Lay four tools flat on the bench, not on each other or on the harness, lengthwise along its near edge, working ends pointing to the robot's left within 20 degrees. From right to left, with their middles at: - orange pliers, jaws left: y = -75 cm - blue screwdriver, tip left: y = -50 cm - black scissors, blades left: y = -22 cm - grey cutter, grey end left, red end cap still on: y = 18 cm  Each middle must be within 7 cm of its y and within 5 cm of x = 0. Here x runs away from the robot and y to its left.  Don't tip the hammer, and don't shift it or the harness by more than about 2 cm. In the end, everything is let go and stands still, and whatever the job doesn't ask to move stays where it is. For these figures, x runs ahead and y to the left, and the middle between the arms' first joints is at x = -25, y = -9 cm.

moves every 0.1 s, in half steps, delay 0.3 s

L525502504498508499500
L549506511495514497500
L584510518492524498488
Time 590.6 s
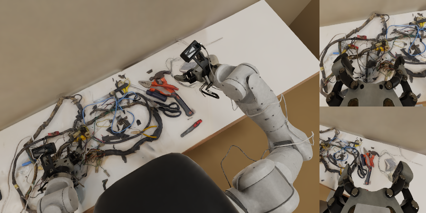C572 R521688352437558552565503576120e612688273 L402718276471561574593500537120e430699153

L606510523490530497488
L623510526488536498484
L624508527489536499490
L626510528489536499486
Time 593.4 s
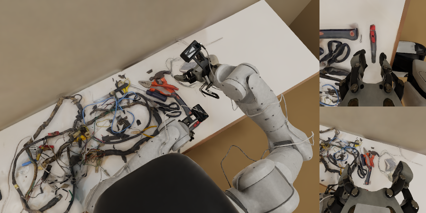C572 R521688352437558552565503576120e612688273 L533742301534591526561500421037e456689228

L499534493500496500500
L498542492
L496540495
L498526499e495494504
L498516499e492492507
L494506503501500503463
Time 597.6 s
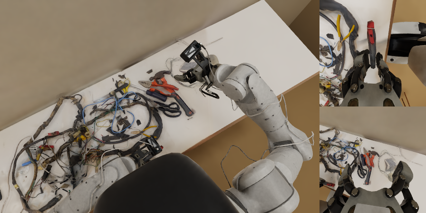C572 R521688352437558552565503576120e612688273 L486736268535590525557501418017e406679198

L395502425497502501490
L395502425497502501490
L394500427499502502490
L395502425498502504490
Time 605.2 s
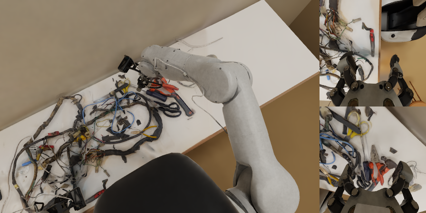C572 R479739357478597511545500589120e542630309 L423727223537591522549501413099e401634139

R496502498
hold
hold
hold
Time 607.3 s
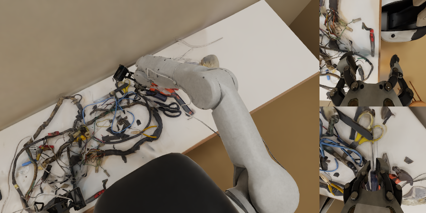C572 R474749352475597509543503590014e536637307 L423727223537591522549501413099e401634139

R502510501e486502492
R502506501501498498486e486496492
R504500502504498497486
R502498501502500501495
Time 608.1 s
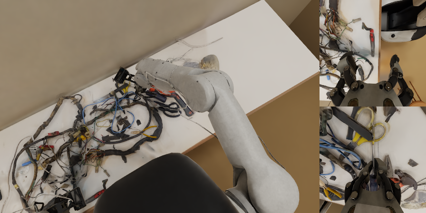C572 R474753352476597509542502591003e533639306 L423727223537591522549501413099e401634139

R501498503500504500497
R500498504500508500497
R501496503500510500497
R499492502500508500497
R500484500
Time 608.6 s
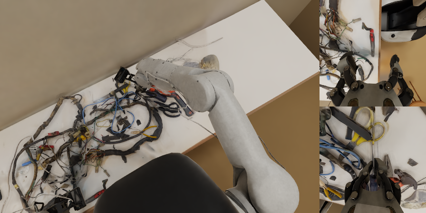C572 R474753352476597509543502590003e533639306 L423727223537591522549501413099e401634139

R498476499
R497464501
R497454501
R497450501e499458493
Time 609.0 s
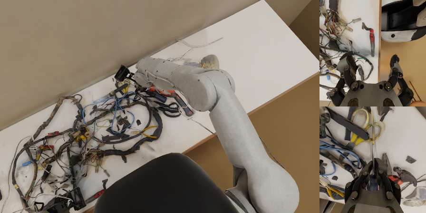C572 R475751352477597511547502588003e534637306 L423727223537591522549501413099e401634139

R497450501e500458491
R499460502
R500468500
R501484498
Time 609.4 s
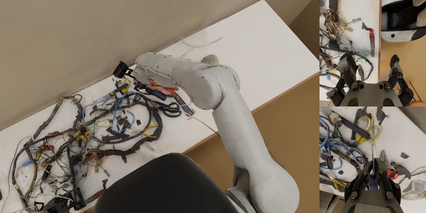C572 R474742352476597510548502588003e535631306 L423727223537591522549501413099e401634139

R500494500
hold
hold
R521498486498494499497
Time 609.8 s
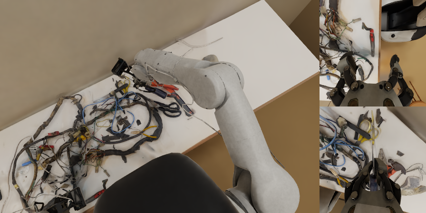C572 R474737353476597511547502588003e536626305 L423727223537591522549501413099e401634139

R544494474498486499497
R574490465500476500497
R590488456500470500497
R603490449500468500497
R605490445500466500497
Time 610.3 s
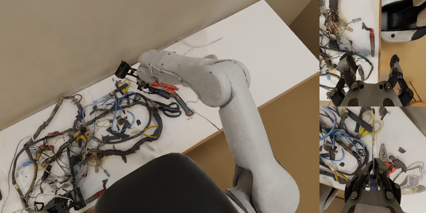C572 R480736349476597508540502592003e540622305 L423727223537591522549501413099e401634139

R608494443498464499497
R608496445498464499497
R608500445500466500497
R608502445500466500497
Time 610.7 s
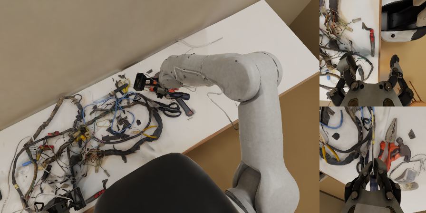C572 R500735339474597502515502599003e552611304 L423727223537591522549501413099e401634139

R606504444498466499497
R606504444498466499497
R606504444500466500497
R606504444499466502497
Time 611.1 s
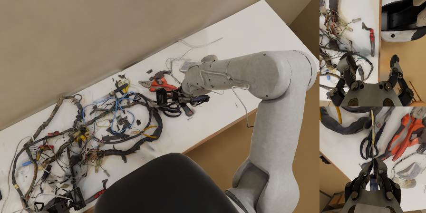C572 R522735328475597495488502599003e565604302 L423727223537591522549501413099e401634139

R600510445499468502497
R598514449500468500497
R570536463498478499497
R541556479498490499497
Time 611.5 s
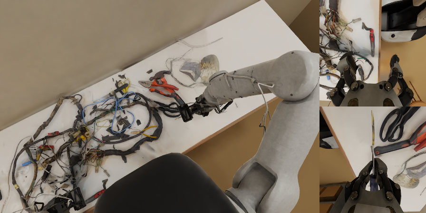C572 R543736317477597489462502592003e576602299 L423727223537591522549501413099e401634139

R517562489
R507556492
R501540498
R501530498
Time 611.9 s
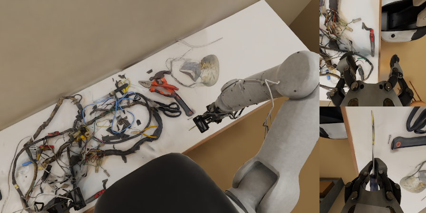C572 R555744311479597486449502586003e581605300 L423727223537591522549501413099e401634139

R500516500500498500521
R500506500500498500521
R499500502500500500516
hold
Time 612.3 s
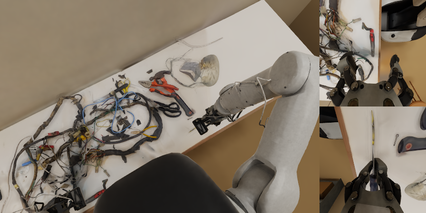C572 R556751310479597485449502586003e581612304 L423727223537591522549501413099e401634139

hold
hold
hold
hold
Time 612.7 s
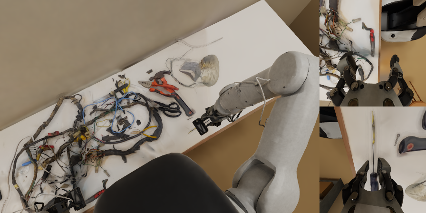C572 R556752310479597485449502586023e581611304 L423727223537591522549501413099e401634139

R500474500
R499448502
R479424509503510499505
R461414517503522499505
R433438527504532497511
R416466534505540496508
R405486528502542496513
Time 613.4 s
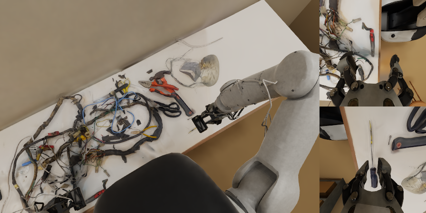C572 R553741311479597486454503589026e579604300 L423727223537591522549501413099e401634139

R407496529502542496509
R409500530500542496514
R409500530500542496509
R408504532500542496513
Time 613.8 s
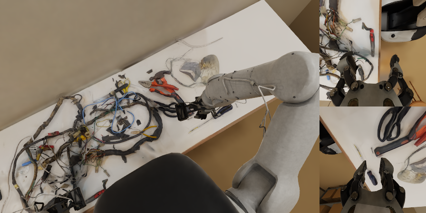C572 R537734317478597494484502599040e573599297 L423727223537591522549501413099e401634139

R406508531500542496509
R411522529499538497511
R416536525499532497507
R447544514497518496505
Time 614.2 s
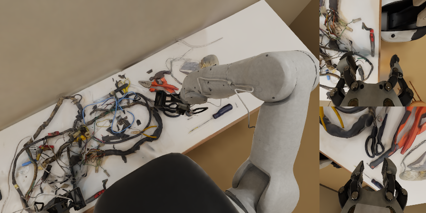C572 R518735324481598501517502599055e562603301 L423727223537591522549501413099e401634139

R468542505498506499500
R490526501
R498510499
R499500502
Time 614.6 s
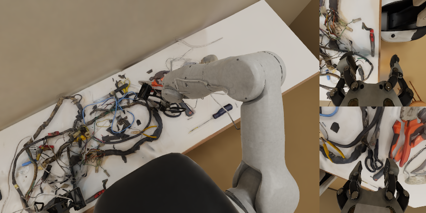C572 R504741329483598505535502594064e552611304 L423727223537591522549501413099e401634139

hold
hold
hold
hold
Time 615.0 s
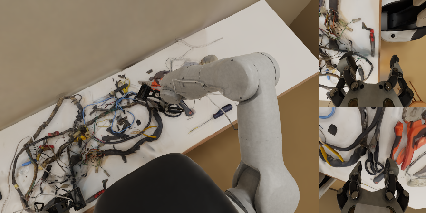C572 R503743329483598504536502593065e550613305 L423727223537591522549501413099e401634139

R504506500500502500487
R506512501500502500487
R506520501500502500491
R505524503
R504528502
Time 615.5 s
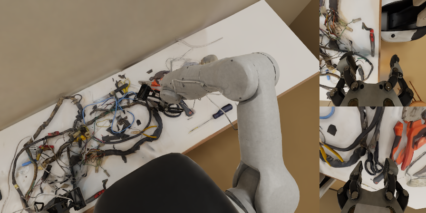C572 R503744329483598505536502593057e550614305 L423727223537591522549501413099e401634139

R504528502
R504526502
R504524502
R502518501
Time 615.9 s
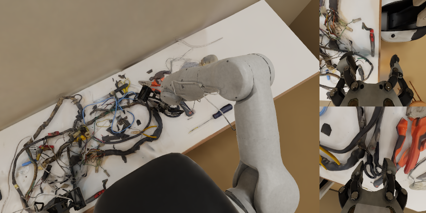C572 R504748329483598505537502593052e549617306 L423727223537591522549501413099e401634139

R502514501
R502506501501500498460
R503502499498500499460
R503502499498500499460
